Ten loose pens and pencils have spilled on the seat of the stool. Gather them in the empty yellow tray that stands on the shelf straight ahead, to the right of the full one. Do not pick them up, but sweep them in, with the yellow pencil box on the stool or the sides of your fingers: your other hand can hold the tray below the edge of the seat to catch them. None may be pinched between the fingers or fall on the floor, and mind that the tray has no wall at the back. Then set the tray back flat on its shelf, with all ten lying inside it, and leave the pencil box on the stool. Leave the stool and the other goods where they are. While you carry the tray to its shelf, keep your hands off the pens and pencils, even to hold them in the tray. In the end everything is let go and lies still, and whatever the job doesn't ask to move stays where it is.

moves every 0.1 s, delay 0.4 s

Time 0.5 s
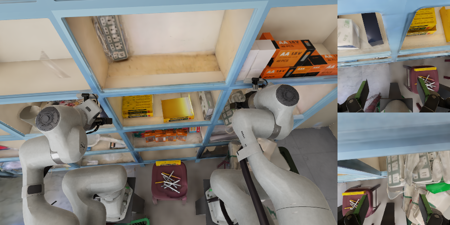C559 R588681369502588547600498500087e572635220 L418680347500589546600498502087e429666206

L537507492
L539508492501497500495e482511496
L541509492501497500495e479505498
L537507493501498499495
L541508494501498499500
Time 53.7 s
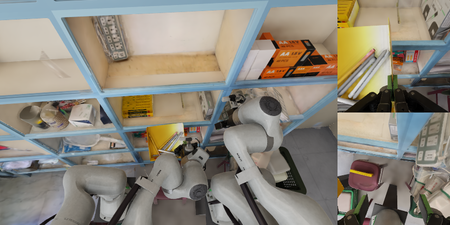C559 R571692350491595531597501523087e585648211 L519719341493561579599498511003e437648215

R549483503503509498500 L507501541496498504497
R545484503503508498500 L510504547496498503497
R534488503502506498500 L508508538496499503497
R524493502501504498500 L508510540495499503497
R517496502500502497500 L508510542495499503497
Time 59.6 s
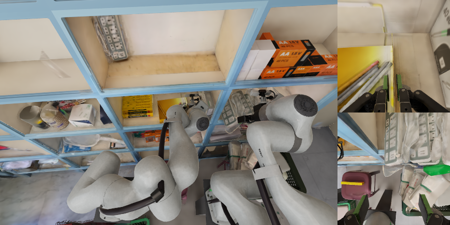C559 R593684351497593538600500508087e582649210 L527740411488566574599501516024e490649270

L501464482508500501500
L496463474507500502510
L491464467506499502510
L488466461504499502519
L485468457502499502510
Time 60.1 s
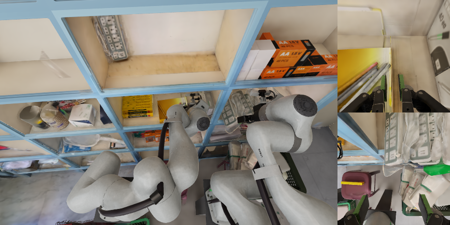C559 R593685351497593538600500508087e582649210 L529735409489564576599499515024e489648266

L484470457501499502517
L484473457499499501508
L484479463499499501512
L485484468
L487492479
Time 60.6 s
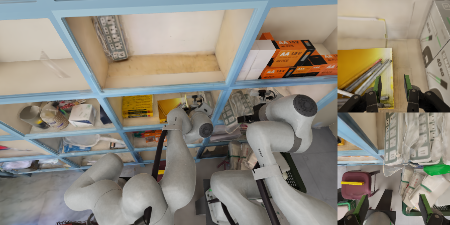C559 R593685351497593538600500508087e582649210 L528723398489561578599499515045e482646253

L488497487
L489500493
L490501495
L491500495
L492500495
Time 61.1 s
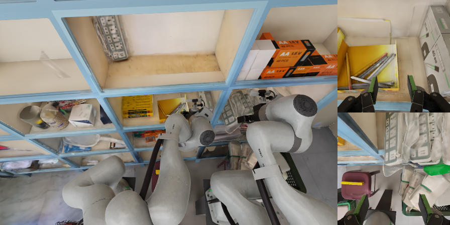C559 R593685351497593538600500508087e582649210 L527716388489560579599499515057e475644244

L493500495
L496500494
L498501495
L500501497
hold
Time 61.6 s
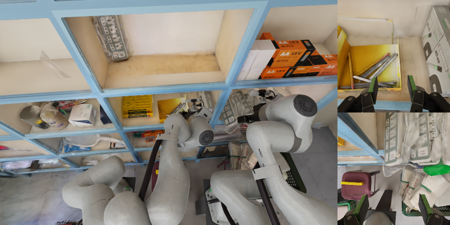C559 R593684352497592538600500508087e582649210 L525716388488561578599500516057e475643243

hold
L500499502
L500499502
L500499502
L501499502
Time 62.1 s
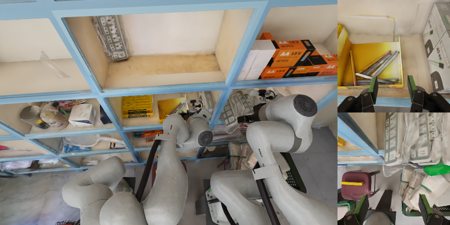C559 R593684352497592538600500508087e582649210 L524717386488562578599500515057e473642243

L501500502
L501500502
L501500502
L501500502
L501500502
L501500502
L501500502
hold
L502500501
L502500500
L502500500
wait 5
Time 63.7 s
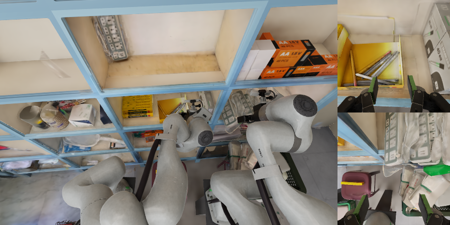C559 R593684352497592538600500508087e582649210 L524717387488562578599500515057e473642243

hold
hold
hold
hold
hold
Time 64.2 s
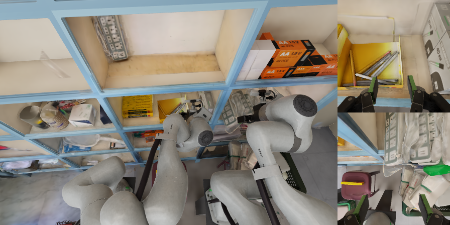C559 R593684352497592538600500508087e582649210 L524717387488562578599500515057e473642243

hold
hold
hold
hold
hold
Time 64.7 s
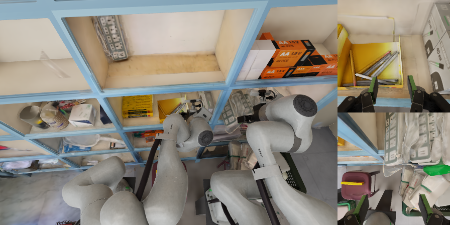C559 R593684352497592538600500508087e582649210 L524717387488562578599500515057e473642243

done
